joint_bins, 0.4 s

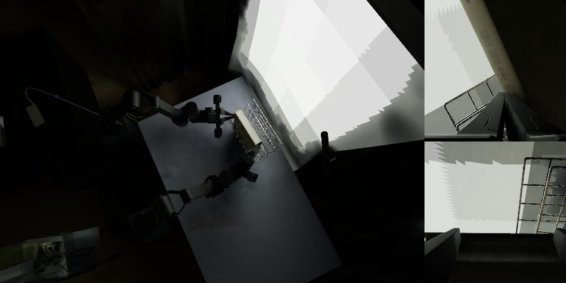R joints 2 119 60 63 -16 90, 557 -177 174, 95 32 6, 6 0 -100, 69. L joints -23 132 69 73 4 26, 545 4 154, 88 -46 16, -35 -83 -44, 0. Camera 293 -323 1193, 11 24 -96, 91 -42 -1

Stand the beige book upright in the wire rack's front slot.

123 127 129 126 124 128 203 132 127 126 128 130 128 0
